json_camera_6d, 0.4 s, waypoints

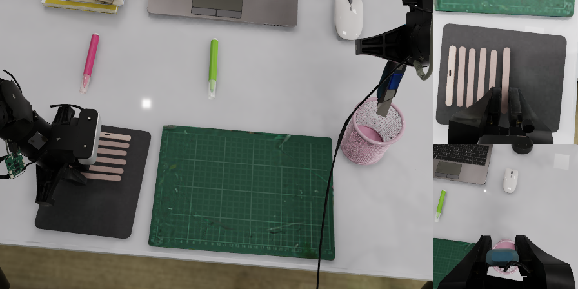R 258 -137 761, -7 -9 99, 100 -5 7, 29. L -225 45 875, 30 44 84, -8 89 -44, 8. Camera 853, 4 -42 -91
{"right": {"position": [0.258, -0.137, 0.761], "rotation": [-0.047, -0.994, -0.097, 0.996, -0.054, 0.070], "gripper": 0.029}, "left": {"position": [-0.225, 0.045, 0.875], "rotation": [0.950, -0.062, -0.307, -0.084, 0.894, -0.441], "gripper": 0.008}}

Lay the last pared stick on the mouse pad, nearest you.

{"right": {"position": [0.257, -0.116, 0.800], "rotation": [-0.046, -0.994, -0.101, 0.996, -0.053, 0.066], "gripper": 0.000}, "left": {"position": [-0.225, 0.047, 0.886], "rotation": [0.948, -0.044, -0.315, -0.102, 0.896, -0.433], "gripper": 0.000}}
